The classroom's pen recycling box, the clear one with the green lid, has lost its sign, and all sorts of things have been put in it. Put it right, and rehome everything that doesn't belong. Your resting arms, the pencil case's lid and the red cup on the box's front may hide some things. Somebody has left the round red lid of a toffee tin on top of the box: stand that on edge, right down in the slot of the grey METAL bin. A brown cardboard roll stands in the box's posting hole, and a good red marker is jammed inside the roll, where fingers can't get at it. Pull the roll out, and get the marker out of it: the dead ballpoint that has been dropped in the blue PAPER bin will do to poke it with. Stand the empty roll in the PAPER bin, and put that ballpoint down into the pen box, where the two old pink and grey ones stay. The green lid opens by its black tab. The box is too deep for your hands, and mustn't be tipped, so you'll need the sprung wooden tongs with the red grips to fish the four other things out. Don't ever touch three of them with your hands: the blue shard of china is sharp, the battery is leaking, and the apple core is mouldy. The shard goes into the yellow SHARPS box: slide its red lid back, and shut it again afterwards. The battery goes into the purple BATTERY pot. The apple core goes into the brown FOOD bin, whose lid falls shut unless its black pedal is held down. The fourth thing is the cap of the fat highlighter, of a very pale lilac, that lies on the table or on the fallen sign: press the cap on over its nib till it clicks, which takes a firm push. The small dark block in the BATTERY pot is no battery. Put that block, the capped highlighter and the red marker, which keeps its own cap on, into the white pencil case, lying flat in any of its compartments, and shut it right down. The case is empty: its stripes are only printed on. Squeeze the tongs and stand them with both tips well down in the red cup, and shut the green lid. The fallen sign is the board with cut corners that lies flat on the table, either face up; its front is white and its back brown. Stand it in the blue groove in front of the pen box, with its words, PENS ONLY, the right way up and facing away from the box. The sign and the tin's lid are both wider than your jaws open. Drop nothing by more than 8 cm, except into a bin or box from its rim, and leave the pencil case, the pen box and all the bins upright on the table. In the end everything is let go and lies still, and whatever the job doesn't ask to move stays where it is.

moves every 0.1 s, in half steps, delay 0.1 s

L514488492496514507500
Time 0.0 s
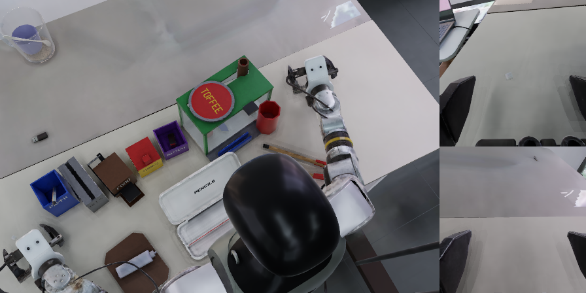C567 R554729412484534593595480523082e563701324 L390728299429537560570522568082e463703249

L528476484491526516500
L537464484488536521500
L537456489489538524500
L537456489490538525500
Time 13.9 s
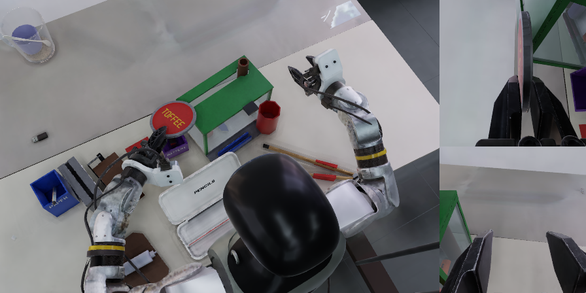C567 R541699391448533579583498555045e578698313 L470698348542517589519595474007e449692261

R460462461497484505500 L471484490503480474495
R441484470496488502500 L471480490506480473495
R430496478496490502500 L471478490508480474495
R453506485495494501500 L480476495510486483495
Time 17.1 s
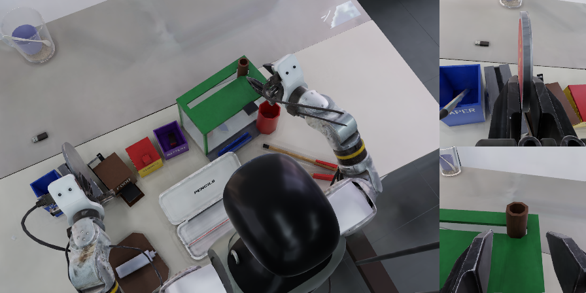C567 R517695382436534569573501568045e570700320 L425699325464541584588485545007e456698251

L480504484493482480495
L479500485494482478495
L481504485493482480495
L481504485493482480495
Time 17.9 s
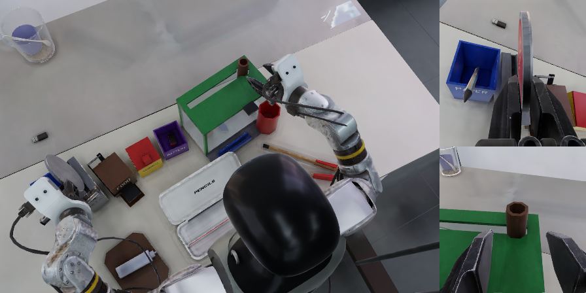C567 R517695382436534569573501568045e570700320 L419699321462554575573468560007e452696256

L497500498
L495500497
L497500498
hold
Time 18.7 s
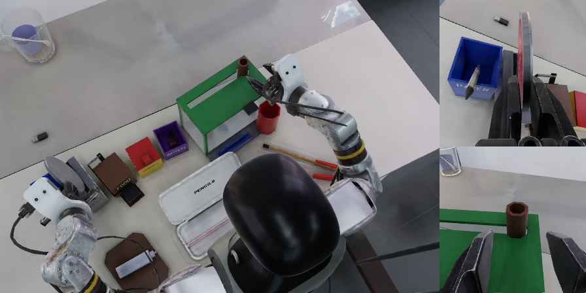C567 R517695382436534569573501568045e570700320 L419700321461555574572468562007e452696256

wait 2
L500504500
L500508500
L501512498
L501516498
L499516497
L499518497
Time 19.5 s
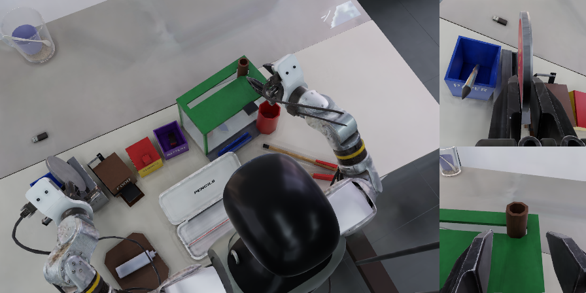C567 R517695382436534569573501568045e570700320 L419701321461554574572468561007e453697256

L499518495
L496516495
L492510493
L493510492
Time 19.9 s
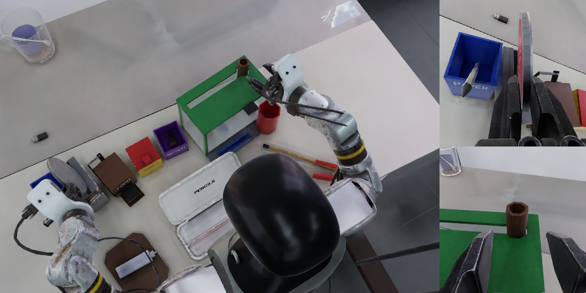C567 R517695382436534569573501568045e570700320 L419702321461554575572468561007e454697255

L490510490
L488508489496498502495e498492483
L490508490496498502495e497492485
L494508494496498502495
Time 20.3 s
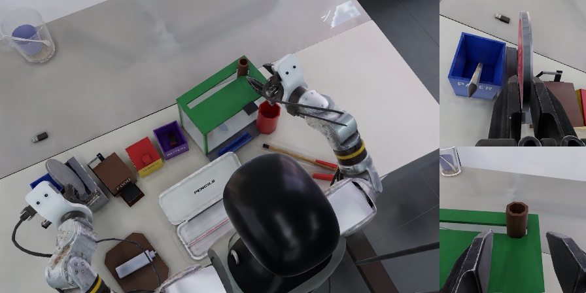C567 R517695382436534569573501568045e570700320 L418703320461554575573468561007e454697254

L498508496494496503495
L499508497493498505495
L503510499491498508495
L503512502489498512495
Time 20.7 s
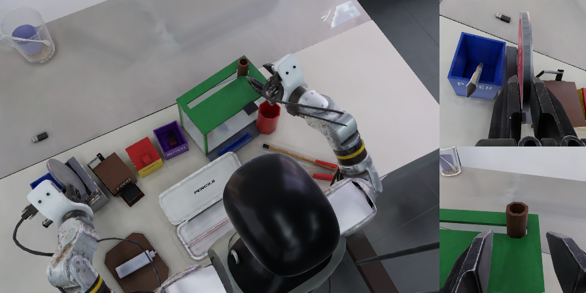C567 R517695382436534569573501568045e570700320 L419704321460555573574472561007e453697253

L505510503489498512495
L505510503489498512495
L507512504489498512495
L505512503489498512495
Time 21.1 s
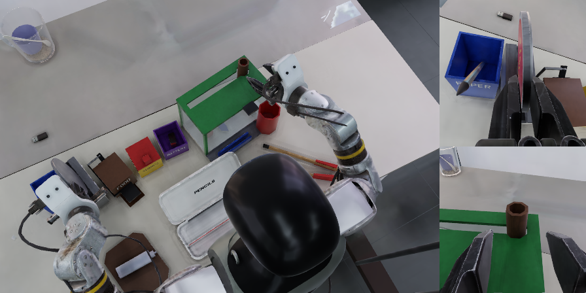C567 R517695382436534569573501568045e570700320 L420705322456557570575481563007e454697255

L505514503489498512495
L504514505489498512495
L504514505490498510495
L502514504492498509495
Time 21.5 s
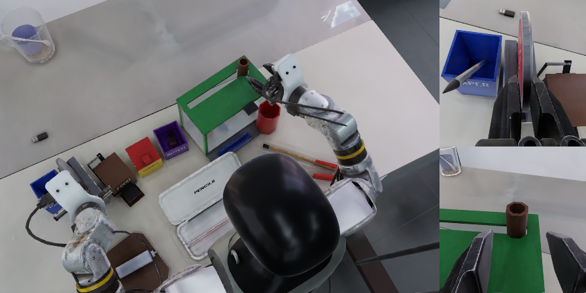C567 R517695382436534569573501568045e570700320 L422707323453558567576488564007e454698256

L502516501493498508495
L500514500496498507495
L500516500495498504495
L500520500495498504495
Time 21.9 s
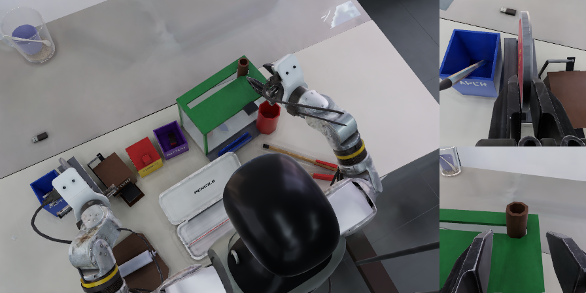C567 R517695382436534569573501568045e570700320 L422709324450558565576494565007e455699257

L501518498495498504495
L499518497
L499518497
L498518496496498502495
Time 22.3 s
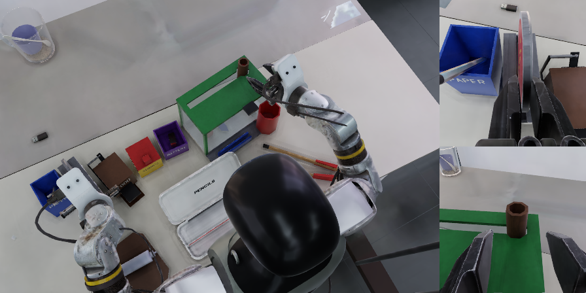C567 R517695382436534569573501568045e570700320 L423711324449558564576496565007e456699256

L498520496
L497520498
L498520496
L498514496
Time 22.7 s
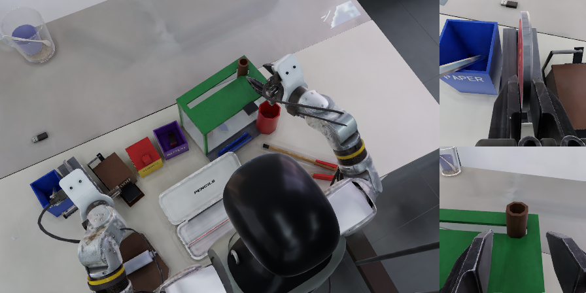C567 R517695382436534569573501568045e570700320 L423714324448558563576497565007e456700256

L498510496
L498506496
L498506496
L498506496
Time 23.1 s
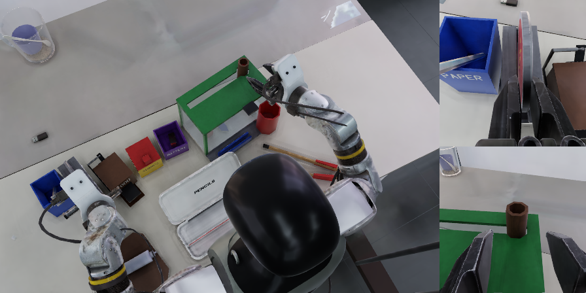C567 R517695382436534569573501568045e570700320 L423714324448558563576498565007e457700256

L498506496
L498504496
L499504497
hold
hold
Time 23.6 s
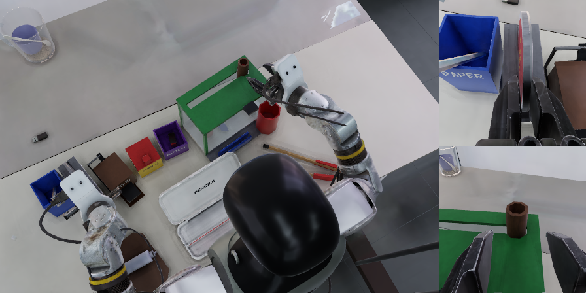C567 R517695382436534569573501568045e570700320 L422715324448558562576498565007e457700255

hold
hold
L500500500499500502519
L500500500499500502519
L500500500499500502513
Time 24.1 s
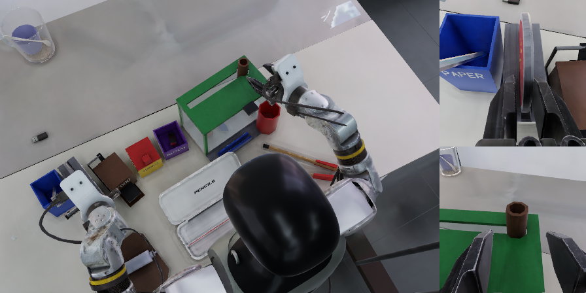C567 R517695382436534569573501568045e570700320 L422715324448558562576498565017e457700255

hold
hold
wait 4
L520474477
L540450454
